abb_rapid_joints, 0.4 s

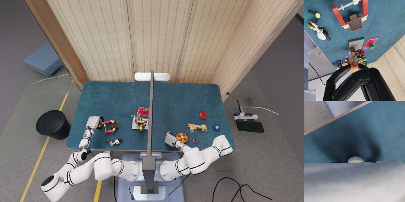R joints 24 -86 -1 -99 -84 46 -85, 277 -182 12, 10 -11 -99, 44 90 -6, 43, tips -27 91 127, -43 125 148, -35 73 84, -48 74 69, -61 80 56. L joints 20 -72 -57 -112 96 25 14, 349 352 213, 24 -71 -67, 95 3 31, 13, tips 24 94 109, 52 111 135, 44 73 82, 57 75 69, 70 80 55. Camera -156 -2 1303, 54 -1 -84, -1 -100 1
T_ROB_R: MoveAbsJ [24.5,-85.6,-0.6,-98.5,-84.0,45.8,-84.7], vmax, fine, tool0;
T_ROB_R: g_MoveTo 43.1;
T_ROB_R: Set_thumb [-26.7,91.0,127.0];
T_ROB_R: Set_index [-42.8,125.4,147.7];
T_ROB_R: Set_middle [-34.9,73.5,83.9];
T_ROB_R: Set_ring [-47.6,74.4,69.1];
T_ROB_R: Set_little [-61.5,80.5,55.8];
T_ROB_L: MoveAbsJ [20.3,-71.7,-57.0,-112.2,96.4,25.1,13.7], vmax, fine, tool0;
T_ROB_L: g_MoveTo 13.1;
T_ROB_L: Set_thumb [24.2,94.2,109.4];
T_ROB_L: Set_index [51.9,111.1,134.6];
T_ROB_L: Set_middle [44.5,73.2,82.3];
T_ROB_L: Set_ring [57.3,75.1,68.6];
T_ROB_L: Set_little [69.9,80.4,54.5];

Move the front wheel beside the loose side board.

T_ROB_R: MoveAbsJ [24.4,-85.9,-0.7,-98.0,-85.0,46.0,-83.4], vmax, fine, tool0;
T_ROB_R: g_MoveTo 0.0;
T_ROB_R: Set_thumb [-25.3,93.9,123.5];
T_ROB_R: Set_index [-42.8,120.9,146.9];
T_ROB_L: g_MoveTo 0.0;
T_ROB_L: Set_thumb [24.4,94.1,109.7];
T_ROB_L: Set_index [51.9,110.9,134.5];
